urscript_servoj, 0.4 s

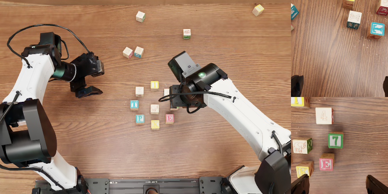R joints 30 91 71 -63 0 31, 270 -95 132, 13 6 -99, 1 -100 -6, 61. L joints 8 106 76 -59 39 86, 352 190 121, 11 -63 -77, -98 -18 1, 84. Camera 16 33 895, 33 -1 -94, -1 -100 1
servoj([0.5270, 1.5915, 1.2333, -1.0988, 0.0084, 0.5396]) # right
rq_move(90) # right
servoj([0.1370, 1.8523, 1.3328, -1.0258, 0.6803, 1.5037]) # left
rq_move(29) # left

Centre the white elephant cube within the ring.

servoj([0.6653, 1.8389, 1.4790, -1.1490, -0.0052, 0.7220]) # right
rq_move(98) # right
servoj([0.1350, 1.8472, 1.3303, -1.0267, 0.6790, 1.4988]) # left
rq_move(26) # left
